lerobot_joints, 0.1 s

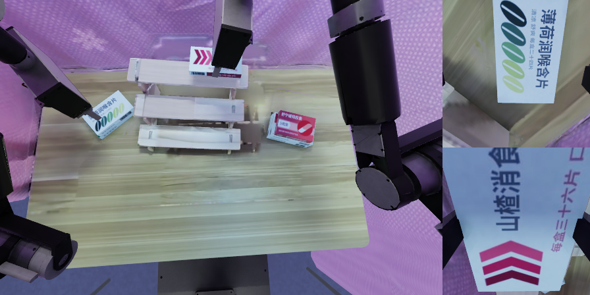R joints 160 -108 -98 -43 11 110 119, 595 -20 220, 1 17 -98, -100 8 1, 59. L joints -118 -102 107 -95 3 125 -149, 529 310 139, -1 1 -100, 75 66 0, 81. Camera 309 -3 595, 21 -5 -98, -4 -100 5
{"right_j1.pos": 159.8, "right_j2.pos": -108.3, "right_j3.pos": -97.7, "right_j4.pos": -43.1, "right_j5.pos": 11.1, "right_j6.pos": 109.7, "right_j7.pos": 118.9, "right_grip.pos": 72, "left_j1.pos": -118.0, "left_j2.pos": -101.6, "left_j3.pos": 106.6, "left_j4.pos": -94.5, "left_j5.pos": 3.0, "left_j6.pos": 125.4, "left_j7.pos": -149.4, "left_grip.pos": 99}

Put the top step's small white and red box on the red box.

{"right_j1.pos": 159.8, "right_j2.pos": -108.3, "right_j3.pos": -97.7, "right_j4.pos": -43.0, "right_j5.pos": 11.1, "right_j6.pos": 109.7, "right_j7.pos": 118.9, "right_grip.pos": 72, "left_j1.pos": -118.0, "left_j2.pos": -101.6, "left_j3.pos": 106.6, "left_j4.pos": -94.5, "left_j5.pos": 3.0, "left_j6.pos": 125.4, "left_j7.pos": -149.4, "left_grip.pos": 100}
